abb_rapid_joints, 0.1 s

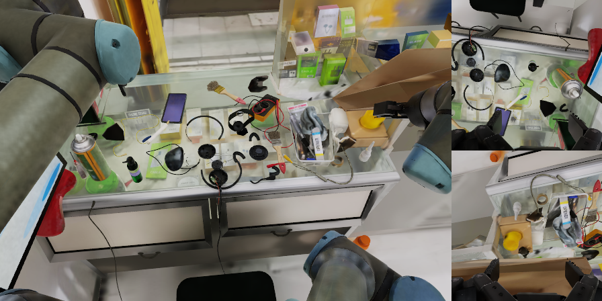R joints 45 -129 134 -130 -72 -25, 400 -400 312, 60 -15 -79, 24 97 -1, 87. L joints 70 -102 99 -99 -85 -25, 484 296 362, 21 3 -98, -12 99 0, 87. Camera -57 61 831, 60 -6 -80, -9 -100 0
T_ROB_R: MoveAbsJ [44.6,-129.0,134.0,-129.9,-72.0,-25.2], vmax, fine, tool0;
T_ROB_R: g_MoveTo 87.1;
T_ROB_L: MoveAbsJ [70.3,-101.5,98.8,-99.2,-85.1,-25.4], vmax, fine, tool0;
T_ROB_L: g_MoveTo 87.4;

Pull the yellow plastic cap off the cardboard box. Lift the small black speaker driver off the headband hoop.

T_ROB_R: MoveAbsJ [48.7,-122.4,144.5,-155.4,-77.4,-14.2], vmax, fine, tool0;
T_ROB_L: MoveAbsJ [66.8,-91.6,92.8,-96.5,-87.5,-34.1], vmax, fine, tool0;
